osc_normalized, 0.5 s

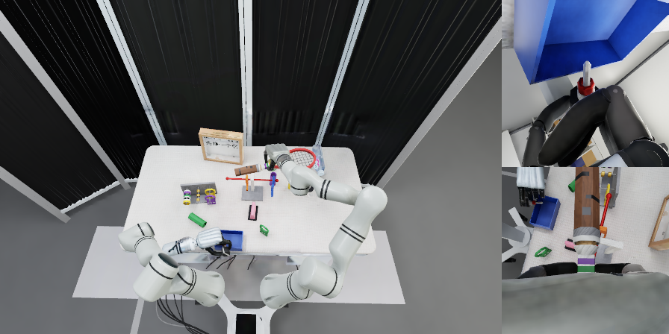R 467 -81 327, -14 49 -86, 97 23 -3, 19, tips -15 98 106, -32 117 133, -29 87 77, -41 86 60, -60 81 54. L 189 91 66, -53 -63 -57, 41 -78 48, 33, tips 17 93 114, 42 120 139, 36 84 80, 49 85 63, 64 81 53. Camera -173 -37 1255, 56 2 -83, 3 -100 -1

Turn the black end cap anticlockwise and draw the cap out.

[0.006, -0.021, -0.056, 0.142, 0.033, -0.163, 1.00, 0.000, 0.000, 0.000, 0.000, 0.000, 0.000, 0.000, 0.000, 0.000, 0.000, 0.000, 0.000, 0.000, 0.000, 0.000, 0.014, 0.005, 0.016, -0.099, 0.315, -0.002, 1.00, 0.000, 0.000, 0.000, 0.000, 0.000, 0.000, 0.000, 0.000, 0.000, 0.000, 0.000, 0.000, 0.000, 0.000, 0.000]
